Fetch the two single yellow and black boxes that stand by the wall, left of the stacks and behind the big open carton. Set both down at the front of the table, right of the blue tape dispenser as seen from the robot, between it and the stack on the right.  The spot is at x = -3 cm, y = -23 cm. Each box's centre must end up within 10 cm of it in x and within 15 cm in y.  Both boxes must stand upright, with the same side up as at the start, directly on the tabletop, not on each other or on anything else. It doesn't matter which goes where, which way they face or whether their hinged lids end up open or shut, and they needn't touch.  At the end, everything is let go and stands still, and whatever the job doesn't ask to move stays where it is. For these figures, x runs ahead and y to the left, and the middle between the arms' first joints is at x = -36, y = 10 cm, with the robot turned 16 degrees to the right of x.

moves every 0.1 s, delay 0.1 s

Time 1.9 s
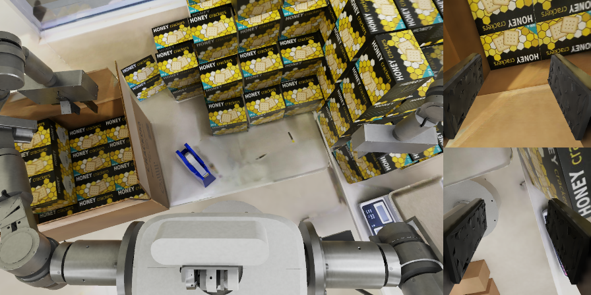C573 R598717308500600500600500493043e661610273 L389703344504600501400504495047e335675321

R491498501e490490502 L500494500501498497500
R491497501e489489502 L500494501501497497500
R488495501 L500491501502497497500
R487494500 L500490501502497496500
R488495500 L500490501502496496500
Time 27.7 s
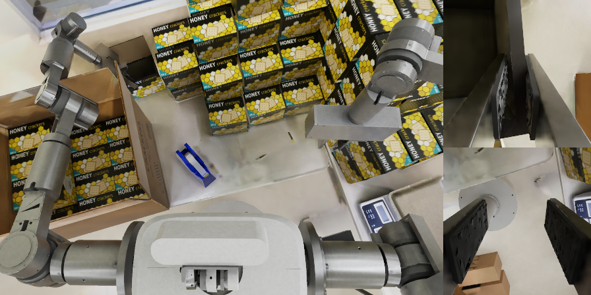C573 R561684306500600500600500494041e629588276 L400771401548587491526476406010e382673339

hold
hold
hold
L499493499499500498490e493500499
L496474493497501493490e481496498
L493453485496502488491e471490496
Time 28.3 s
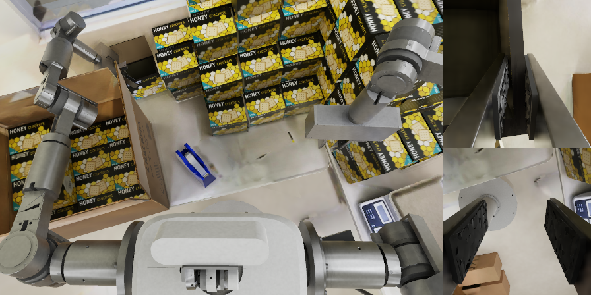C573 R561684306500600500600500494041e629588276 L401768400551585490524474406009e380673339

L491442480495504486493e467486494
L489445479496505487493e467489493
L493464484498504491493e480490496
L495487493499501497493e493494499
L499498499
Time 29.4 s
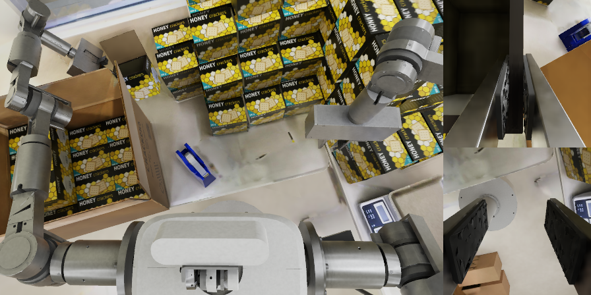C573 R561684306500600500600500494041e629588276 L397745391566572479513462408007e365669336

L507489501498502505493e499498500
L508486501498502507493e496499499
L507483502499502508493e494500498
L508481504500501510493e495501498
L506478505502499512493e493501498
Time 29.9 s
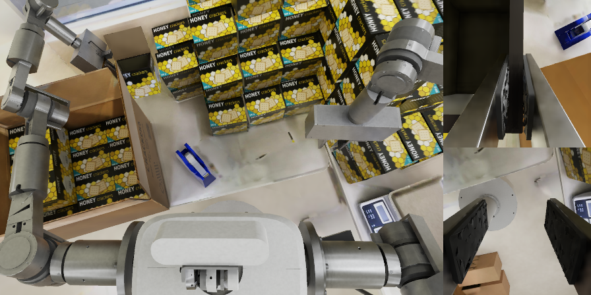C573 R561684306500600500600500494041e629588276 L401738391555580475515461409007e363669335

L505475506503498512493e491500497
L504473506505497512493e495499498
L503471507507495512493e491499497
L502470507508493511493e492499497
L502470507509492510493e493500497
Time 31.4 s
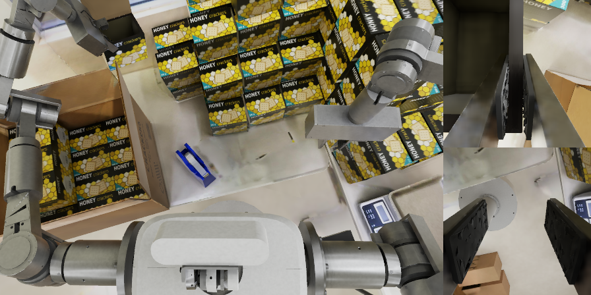C573 R561684306500600500600500494041e629588276 L405704398524596513549500413007e355670332

hold
L506499498501501500493e500500500
L519494493502504498493e500501500
L535490484503508496493e500501500
L548488473504511495493e500502500
L555489461504513495493e500503500
L558491448503515494493e500503500
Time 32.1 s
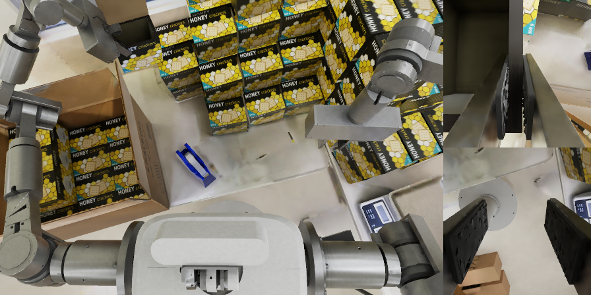C573 R561684306500600500600500494041e629588276 L421699389531594515538502407007e355670332

L555493438502517494493e499503500
L548496431500517495493e500502500
L539500430499516497493e501501501
L528502436499514498493e501501501
L518503449498511498493e500502500
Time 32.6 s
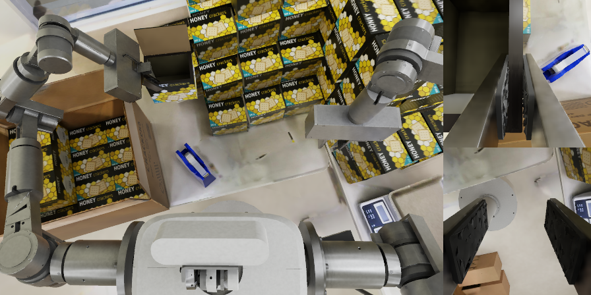C573 R561684306500600500600500494041e629588276 L447697354543590505509501400007e355672332

L509503469498507499493e500501500
L503502489e500500500
L501500498
hold
hold
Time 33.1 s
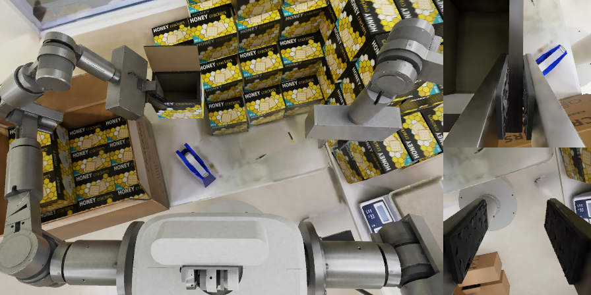C573 R561684306500600500600500494041e629588276 L451697343544590500500500400007e355671332

hold
R498500502e498500502
R493500507501495500500e495501506
R486500513502489501500e491502512
R479499518504485501500e487503517
R472499522505482501500e482505522
R464500525505478501500e478507526
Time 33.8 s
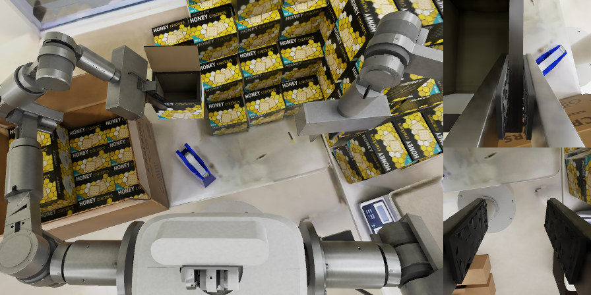C573 R554683313499600504599501512041e625589281 L451697343544590500500499400007e355671332

R458500527505475502500e475510529
R452500527505473503500e473513531
R448501527506472503500e471516532
R443501526507471503500e469519533
R440501523507470503500e467521532
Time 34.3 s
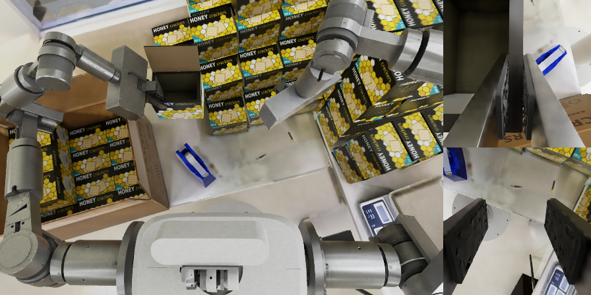C573 R529683328490599513580501560041e611596297 L451697343544590500500499400007e355671332

R438500520507471504500e467523530
R439502516506472505500e468526528
R440501514506473505500e469526526
R443501512506475505500e470527523
R447501509506478505500e471526520
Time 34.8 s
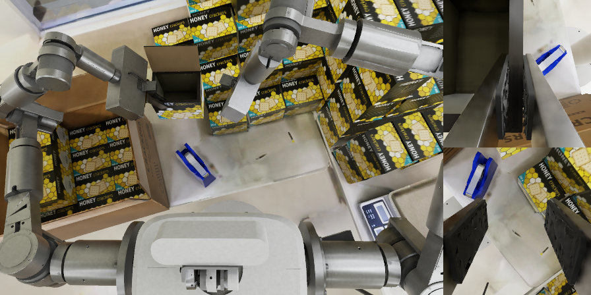C573 R496683338473595516537495593041e594609312 L451697343544590500500499400007e355671332

R452502507505481505500e474526517
R458501505505483505500e477523514
R465501504504486504500e481520510
R472501503503489503500e484516508
R480501502503492503500e489512505
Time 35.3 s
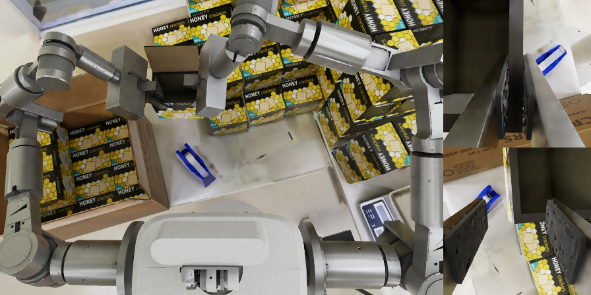C573 R473683342460591514505487599041e581620320 L451697343544590500500499400007e355671332

R489501501502496502500e494507503
R496500501e497503501
hold
hold
hold
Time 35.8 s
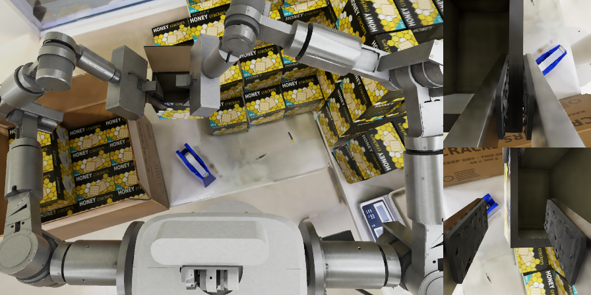C573 R469683342457589514500485599041e579623322 L451697343544590500500499400007e355671332

hold
R498515501495500499500e495514507
R494542503486499499500e488540517
R494547502485499500500e489545518
R497525500492501500500e495524509
R499506499
hold
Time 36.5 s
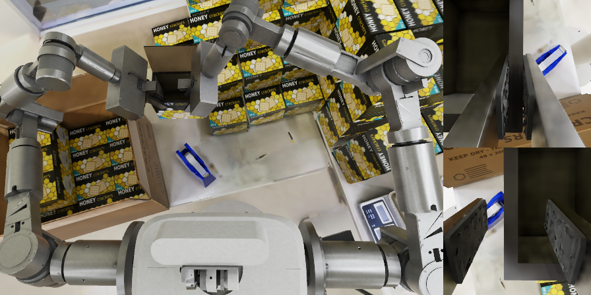C573 R467697344458591499500501600041e575637327 L451697343544590500500499400007e355671332

hold
hold
R500500500500500500460
R500500500500500500460
R500500500500500500479
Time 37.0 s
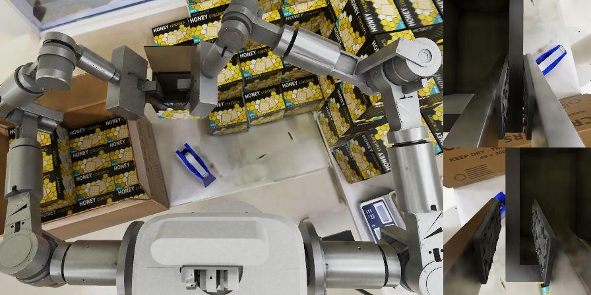C573 R467697343458591499500501600014e575638327 L451697343544590500500499400007e355672332

R500499500500500500494
R500500500500500500494
R500500500500500500494
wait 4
L500500500500500500540
L500500500500500500540
L499500500500499500523
hold
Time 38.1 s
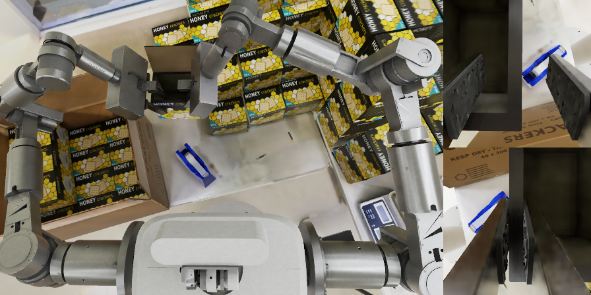C573 R467698343458591499500501600007e575638327 L451697343544590500500500400045e355672332

hold
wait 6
L500497500500500499500e501501500
L499486499501500496500e501506500
L496474498502500492500e501511500
L493465498503500489500e501515499
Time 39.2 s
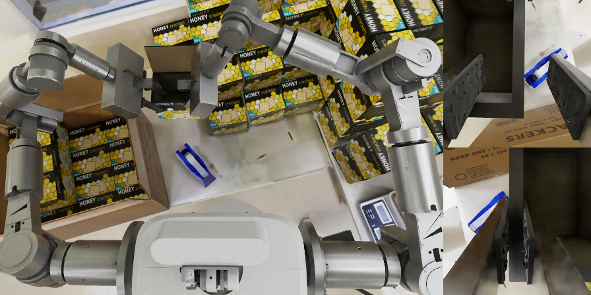C573 R467698343458591499500501600007e575638327 L450692344548587502501502400046e354673332

L488462498504500488500e503518499
L484463498504499487500e503520498
L481467498503498488500e503520498
L480473499503498489500e504518498
L484482499503499491500e503515498
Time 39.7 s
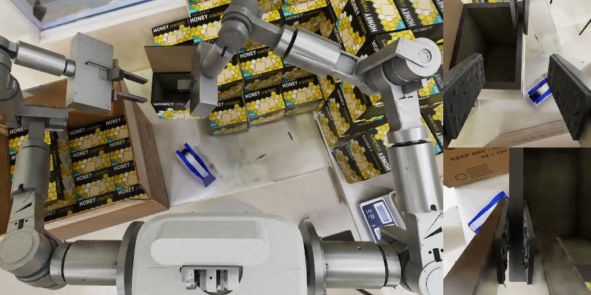C573 R467698343458591499500501600007e575638327 L442673343566574508504508400046e355682331

L490491499502499495500e502509499
L496497500e501503500
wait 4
R501501500e501500500
R503501500500502500494e503499500
R505503500500505499494e506498500
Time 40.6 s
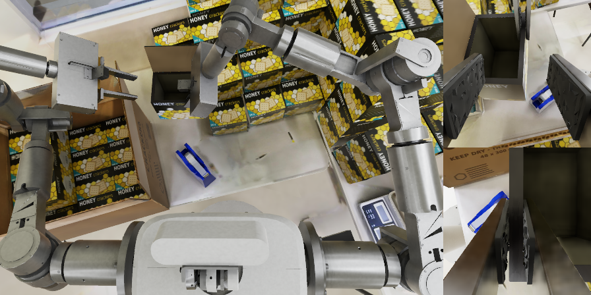C573 R467698343458591499500501600007e575637327 L438670343571569511505510401046e356686330

R508505499500507499494e508496500
R510506499501508499494e512495500
R513507498501510499494e514495500
R515508497500512500494e516494500
R518509496500513500494e518493499
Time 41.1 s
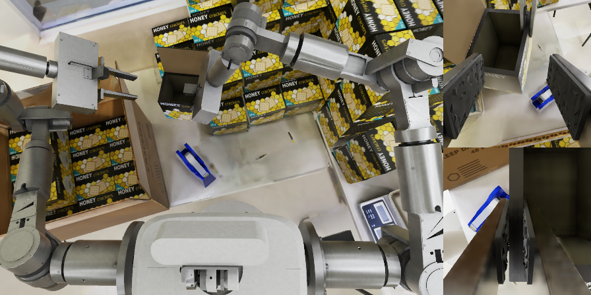C573 R472701342460591506516501599007e580635327 L438670343571569511505510401046e356686330

R520511495500513500494e519493499
R521512493499513500494e520493498
R523513491499514501494e521492498
R524514489498515502494e523492497
R525515487498515502494e522492496
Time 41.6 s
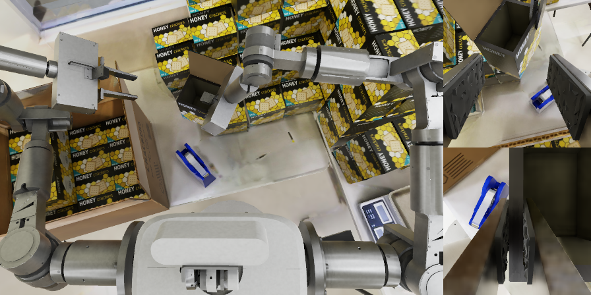C573 R483707337462591514542503591007e591631326 L438670343571569511505510401046e356686330

R526515486498514502494e522493496
R527514484497513502494e523493495
R527514482496513503494e522493495
R526514482496513503494e522494494
R526514480495512503494e520494494
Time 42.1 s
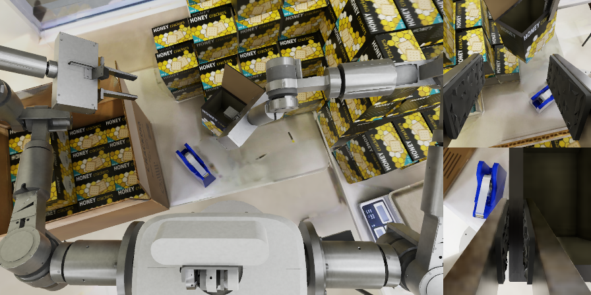C573 R497715328462591519565511576007e602627324 L438670343571569511505510401046e356686330

R525513480495511503494e519494494
R524513481496510502494e516495495
R521511482496508502494e514496495
R518509483496507502494e513497496
R514507486496506501494e509498497
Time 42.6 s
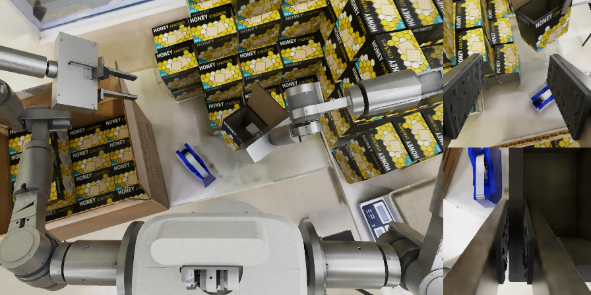C573 R509722318462591518577520560007e611625321 L438670343571569511505510401046e356686330

R510505490497503501494e506498497
R506503495e504499498
R503501498e501500500
hold
hold
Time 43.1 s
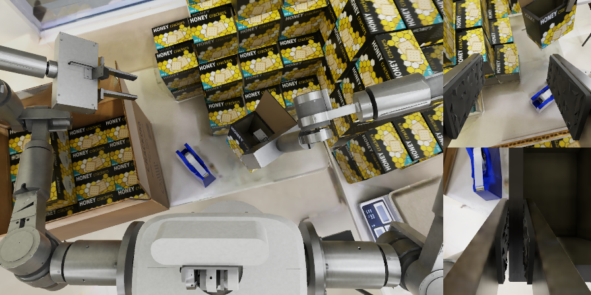C573 R513723314461591517579523556007e614624320 L438670343571569511505510401046e356686330

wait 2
R503505503500502499494e497499500
R511519510501506497494e495502502
R521535517502509495494e492506505
R532548522503511494494e491509507
R541556524504512493494e489511508
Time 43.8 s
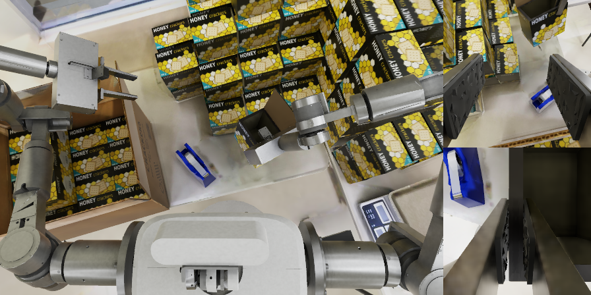C573 R519733321468592524586518547007e612625321 L438670343571569511505510401046e356686330

R546557524504512493494e487512509
R549555521505511493494e486512509
R549549517505509494494e485512509
R544541513504506495494e487511507
R537533509504504496494e488510506
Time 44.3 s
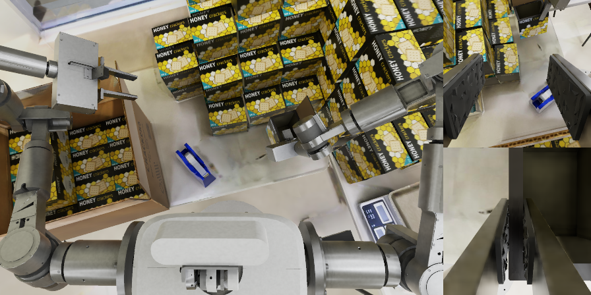C573 R544762331485592536596504529007e606631326 L438670343571569511505510401046e356686330

R528523506503502497494e490507505
R517513503e495503502
R507505501e499501501
hold
hold
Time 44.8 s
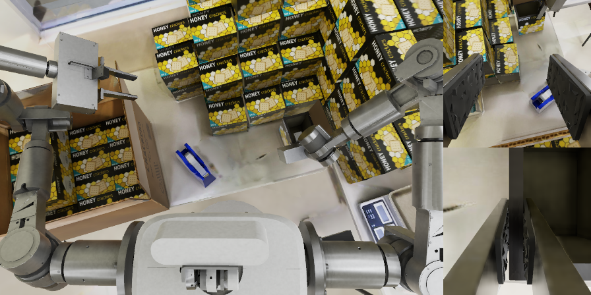C573 R555770333489591539596500527007e602634327 L438670343571569511505510401046e356686330

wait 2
R500501500
R500502500
R500502500
R500502500
R500503500
R500503501
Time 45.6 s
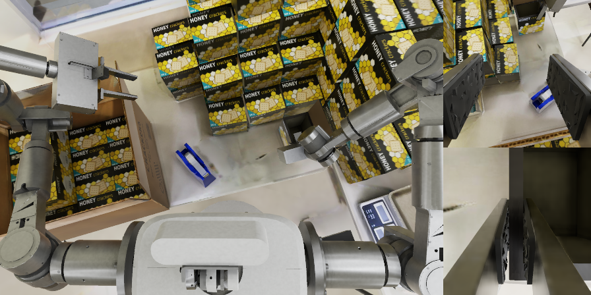C573 R554771333489591539596500527007e602635328 L438670343571569511505510401046e356686330

R500502500
R500500500
R500500500
R500500499
R500499499
hold
R500499500500500500534
R500499500500500500534
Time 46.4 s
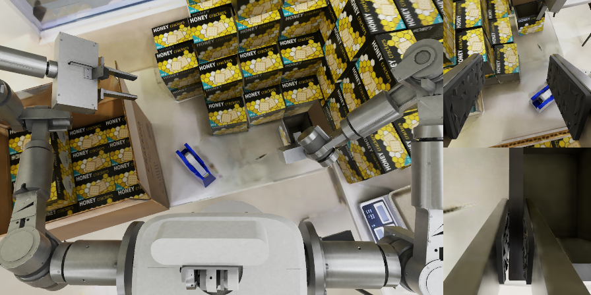C573 R554771334489591540596500527014e602635328 L438670343571569511505510401046e356686330

R500500500500500500519
hold
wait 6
R498496502500502500500e500498499
R492484508502506501500e501493497
R486469513503510503500e503487494
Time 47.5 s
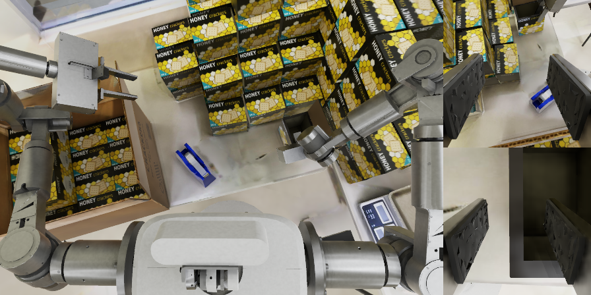C573 R553770334490591540597500525040e602634327 L438670343571569511505510401046e356686330

R481456515504514504500e506481491
R478444513503517505500e505478489
R476435505502517505500e506474486
R477429497501516505500e505472484
R479428486498514505500e506472482
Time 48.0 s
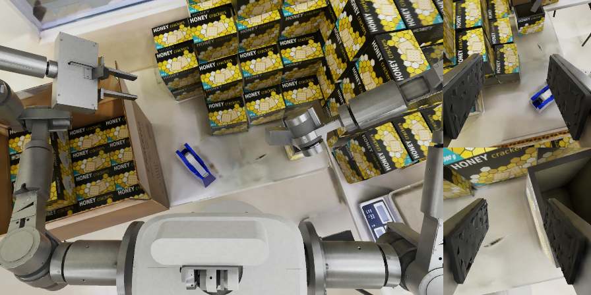C573 R543742339496588547600506497040e604624322 L438670343571569511505510401046e356686330

R483431477497511504500e506474482
R486437472497508503500e504476483
R491447473497506502500e504479484
R495461477497503502500e504485488
R497477485e503491493
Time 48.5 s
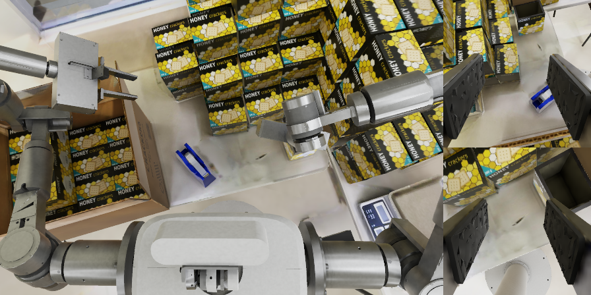C573 R535709327499590543597511480040e606611313 L438670343571569511505510401046e356686330

R499491494e500496497
R499498499
hold
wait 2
L497499506e499498500
L489499522502497502500e497495499
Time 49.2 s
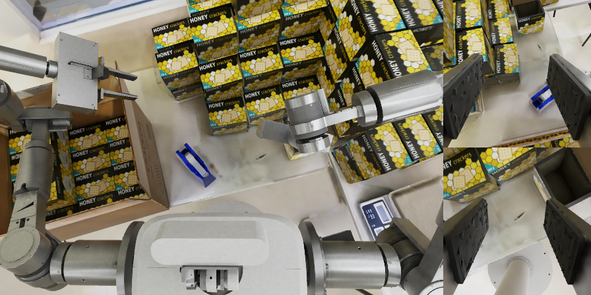C573 R535705324498591542597512479040e607609312 L438670343571569510505510401046e356686330

L476499541503493504500e493491498
L462501555503491506500e489488497
L448504563503489509500e487486496
L436508562502488511500e486485495
L428512555501489512500e486486495
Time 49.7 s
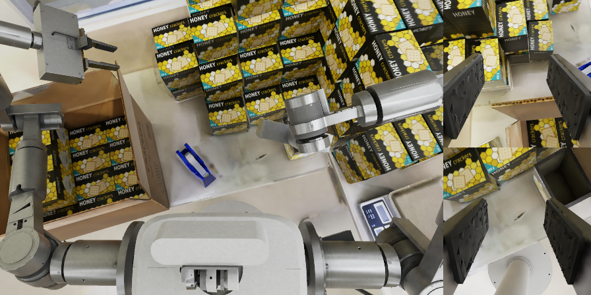C573 R535705324498591542597512479040e607609312 L419671369561576524518516403046e352682329

L424516545499490512500e486486494
L426516533497492512500e487487494
L435515521496493510500e489488495
L450512512497495508500e491492495
L470507505498498505500e495495497
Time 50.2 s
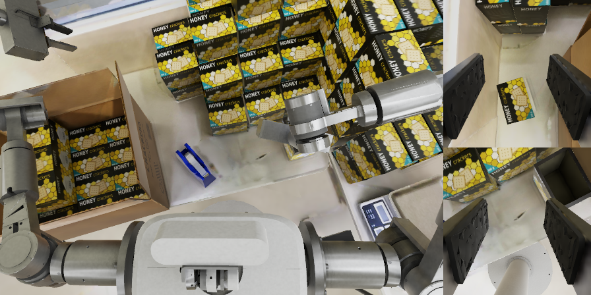C573 R535705324498591542597512479040e607609312 L382680389539588528528518406046e345675326

L489502501e498498499
hold
hold
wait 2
L501503501499500500500e500500500
L505513503495500500500e502500502
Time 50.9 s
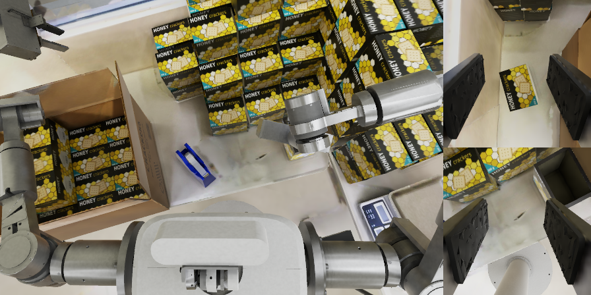C573 R535705324498591542597512479040e607609312 L377681390536589527529517406046e344674326

L510526506491500501500e505500504
L512538507487500502500e507499505
L513549506484500503500e510499506
L511558504482499504500e512499507
L508562502481497504500e513499508
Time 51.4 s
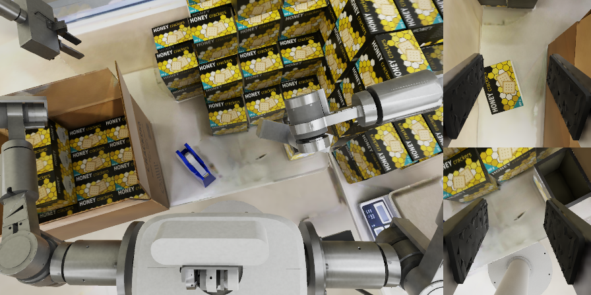C573 R535705324498591542597512479040e607609312 L382699393532594507530497405046e347672328

L501566498481495506500e514500508
L494564494483493507500e514501508
L489560491484492508500e514501507
L483555489486492508500e515500507
L480546489489493508500e513500506
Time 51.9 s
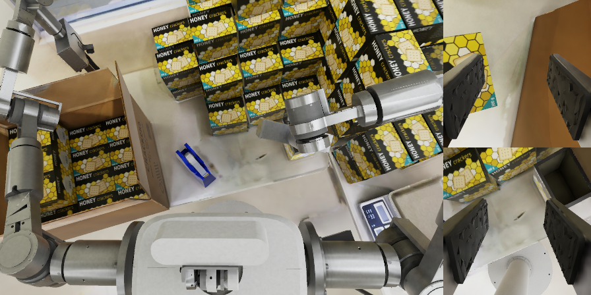C573 R535705324498591542597512479040e607609312 L379733390521595479542472414046e355672332

L481535490492494508500e512500505
L484525492494495506500e509500504
L491514496497497503500e507499503
L497504499e502500501
hold
